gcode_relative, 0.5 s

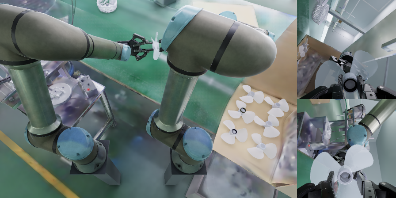R 471 -107 263, 6 98 -17, 8 17 98, 44. L 478 -61 250, -6 -98 18, 49 12 86, 28. Camera -210 -40 864, 53 -1 -85, 0 -100 1

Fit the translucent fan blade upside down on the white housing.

T1 G91 G1 X-0.4 Y4.7 Z-1.5 A0.0 B0.0 C0.0 S44.2
T2 G91 G1 X0.0 Y0.0 Z0.0 A0.0 B0.0 C0.0 S0.0
